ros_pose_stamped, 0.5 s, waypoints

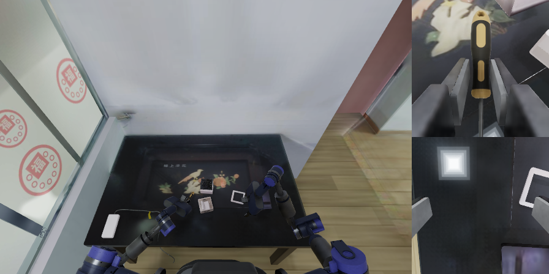R 405 -174 167, 0 26 -96, 100 0 0, 90. L 511 187 35, 62 -36 -70, -50 -87 0, 18. Camera -83 25 1316, 67 3 -74, 1 -100 -3
right_pose: {position: {x: 0.4054, y: -0.1739, z: 0.1674}, orientation: {x: -0.700, y: -0.701, z: -0.093, w: 0.096}}
right_gripper: {position: 0.0898}
left_pose: {position: {x: 0.5114, y: 0.1874, z: 0.0349}, orientation: {x: 0.891, y: -0.237, z: 0.375, w: 0.100}}
left_gripper: {position: 0.0178}

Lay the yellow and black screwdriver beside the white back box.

right_pose: {position: {x: 0.4053, y: -0.1739, z: 0.1674}, orientation: {x: -0.701, y: -0.701, z: -0.093, w: 0.093}}
right_gripper: {position: 0.0900}
left_pose: {position: {x: 0.5114, y: 0.1874, z: 0.0289}, orientation: {x: 0.890, y: -0.240, z: 0.374, w: 0.099}}
left_gripper: {position: 0.0000}
